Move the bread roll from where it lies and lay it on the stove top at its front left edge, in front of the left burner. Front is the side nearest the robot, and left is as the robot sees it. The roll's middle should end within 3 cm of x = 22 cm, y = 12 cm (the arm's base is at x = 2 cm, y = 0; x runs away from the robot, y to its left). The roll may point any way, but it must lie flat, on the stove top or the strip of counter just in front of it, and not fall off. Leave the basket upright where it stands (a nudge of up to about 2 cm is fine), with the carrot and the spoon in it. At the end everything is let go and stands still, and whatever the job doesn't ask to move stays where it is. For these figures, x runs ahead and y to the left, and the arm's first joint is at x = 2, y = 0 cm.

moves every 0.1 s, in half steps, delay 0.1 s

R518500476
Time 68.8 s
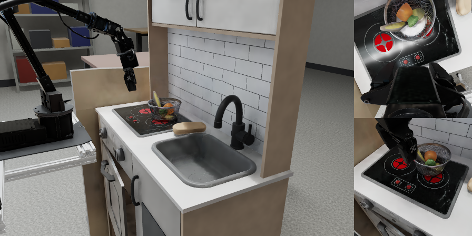C520 R468557474524597505488497599056

R540498452502502496500
R571504419500506492500
R593510405502506490500
R607526407502510492500
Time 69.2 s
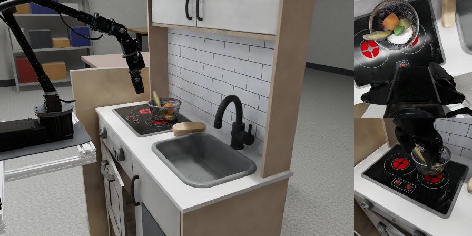C520 R478558461527596504482501598056

R615538421502510492500
R615552447502508492500
R612560465502508492500
R584552485502504494500
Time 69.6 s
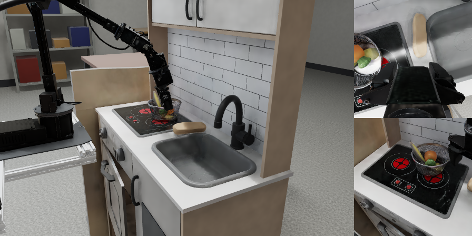C520 R500568451532595504483502598056

R558540493
R534518496502504496500
R520502494
R512496494502504496500
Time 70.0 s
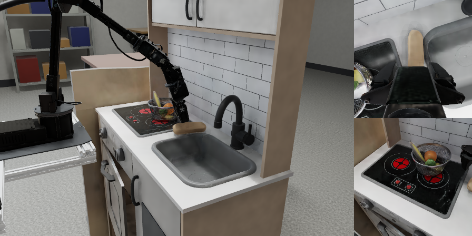C520 R506573451532595504483502598056

R512496494502504496500
R512496494502504496500
R512498494502504496500
R510498494
R504498496
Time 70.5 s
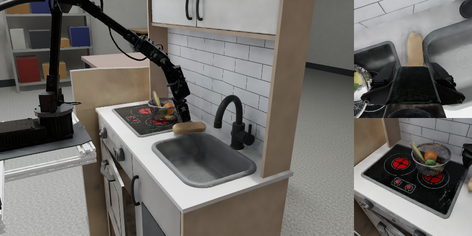C520 R507572450534594504484501599056

hold
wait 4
R502514500
R504528502500496500500
R500538502
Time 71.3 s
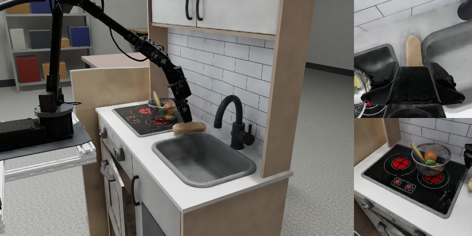C520 R509574450535594505483501599056

R496538500
R494532500500498502490
R494526500500498502490
R492516500500500504460
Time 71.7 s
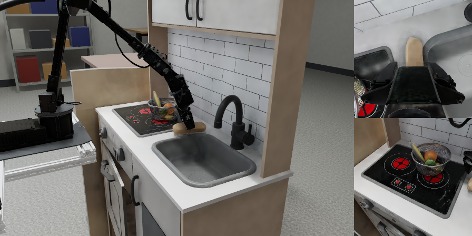C520 R511579451537593506482501598041

R490510500500500504460
R490508498500500504467
R490506498500500504474
R490506500498500504475
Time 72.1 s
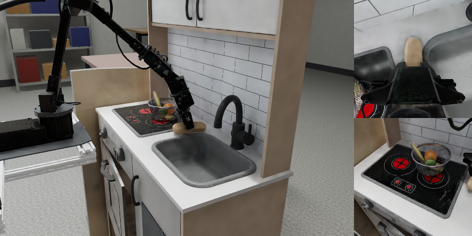C520 R511579450537593506482501598027

R490506500498500504475
R492488500
R492472502
R494462502
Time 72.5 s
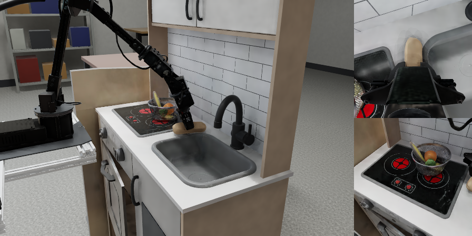C520 R509579450533594506483500599027

R498458500
R504468500
R502484500
R502490498
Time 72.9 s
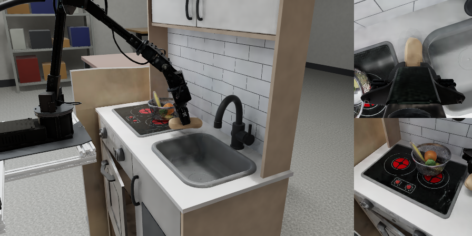C520 R508576450532594506483500599027

R504490500
R504490500
R504490500
R502490500
R504492502
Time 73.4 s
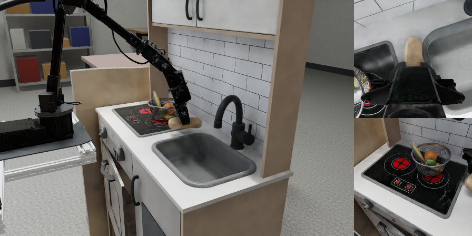C520 R508575450532594506483500599027

R502496500
hold
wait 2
R476496494
R452494488
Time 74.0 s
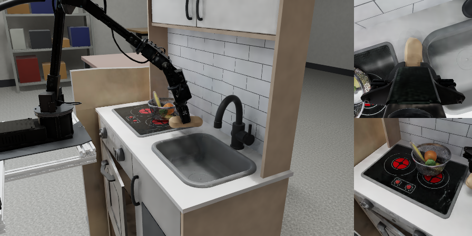C520 R508573450534594506483500599027

R414494493
R384502499
R380502525500502500490
R388502549
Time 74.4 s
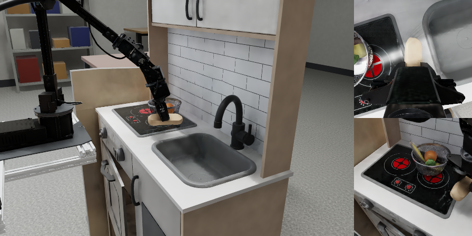C520 R485572451533594504487500599027

R397502575
R407500585500496498490
R415500597
R417504601500494502490
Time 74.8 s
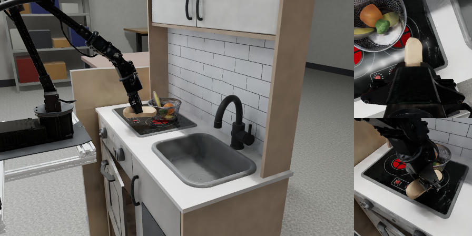C520 R468571469536593504490499599027

R429508597500494502490
R437510591498492502490
R447518577496492502490
R459522570496492502490
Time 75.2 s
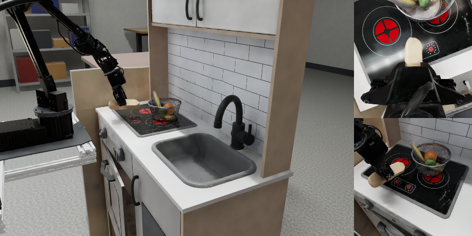C520 R457572484536593506488498599027

R467528550496496504490
R474532540
R482530522
R488524516
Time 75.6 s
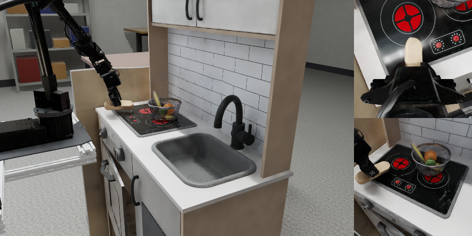C520 R452576492534594504488500599027

R494514510
R496508506
R498506504
R498506506
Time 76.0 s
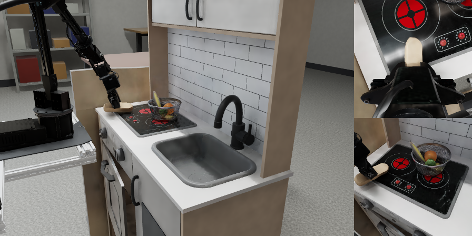C520 R452578493534594504488501599027

R498504504
R496506504
R498504502
hold
hold
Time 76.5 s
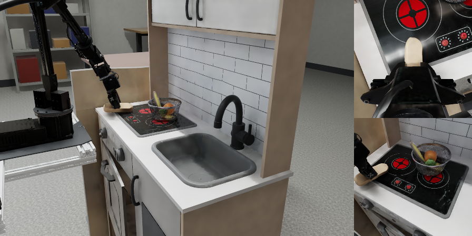C520 R452578493534594505487500599028

hold
R498502500500498500521
R498502500500498500521
R500500500498500500516
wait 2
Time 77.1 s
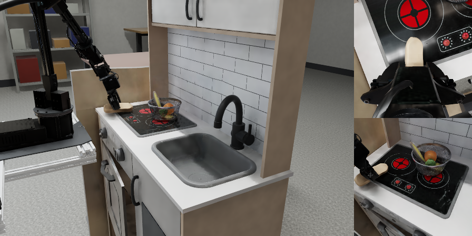C520 R451578493534594505487500599046

hold
hold
R492480500500500500511
R486462498500500500511
R480440496500500498506
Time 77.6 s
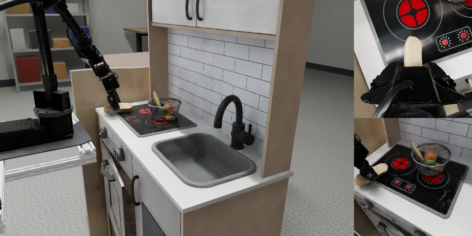C520 R450576492534594502486503599055

R474420500
R476428502
R482442502
R490468500
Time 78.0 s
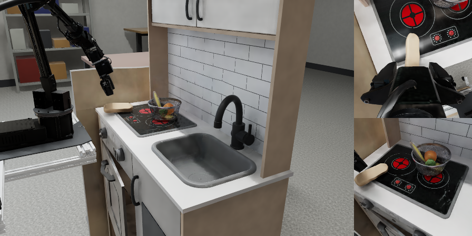C520 R446563492536593502487503599056

R496486500
R498496498
R498496498
R496496498
R498496498
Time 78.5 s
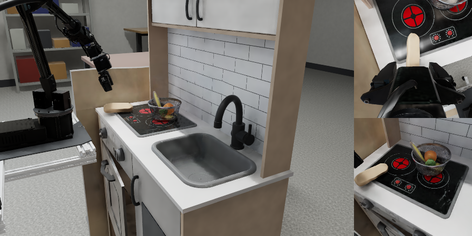C520 R446562493536593503486502599056

hold
hold
hold
hold
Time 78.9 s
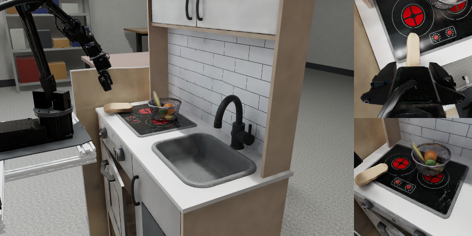C520 R446562493536593503487502599056

hold
hold
hold
hold
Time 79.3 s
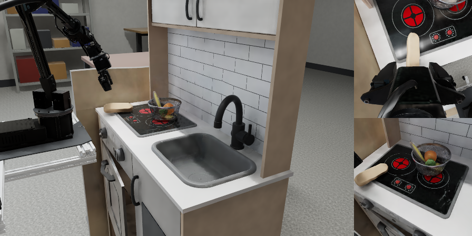C520 R446562493536593503487502599056

hold
hold
hold
hold
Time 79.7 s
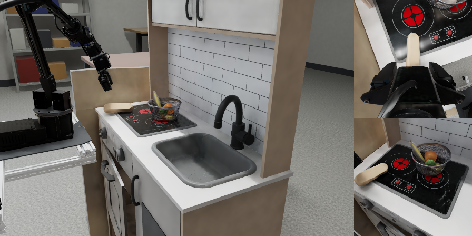C520 R446562493536593503487502599056

hold
hold
hold
hold
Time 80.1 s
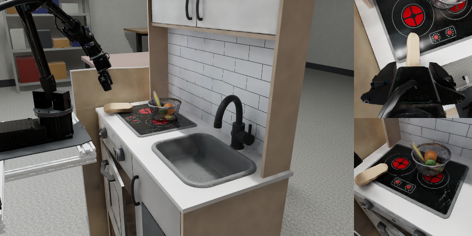C520 R446562493536593503487502599056

done
